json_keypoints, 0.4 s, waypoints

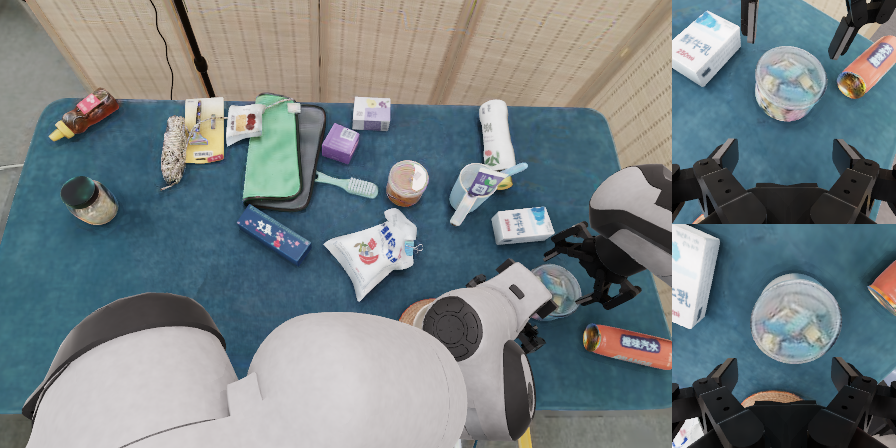R 385 -443 124, -11 23 -97, -88 -48 -2, 82. L 332 -343 111, 20 -59 -78, -83 -52 18, 82. Camera 210 -8 831, 37 -3 -93, -2 -100 3
{"right": {"points": [398.0, -469.7, 240.3, 430.0, -418.3, 125.0, 340.7, -466.7, 123.3]}, "left": {"points": [308.9, -272.1, 205.0, 289.8, -369.3, 120.1, 375.2, -316.1, 101.6]}}

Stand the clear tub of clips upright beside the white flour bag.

{"right": {"points": [423.1, -526.0, 232.4, 454.8, -479.0, 115.0, 371.0, -537.0, 113.4]}, "left": {"points": [308.2, -297.7, 187.8, 294.2, -397.6, 105.4, 376.3, -341.0, 85.5]}}
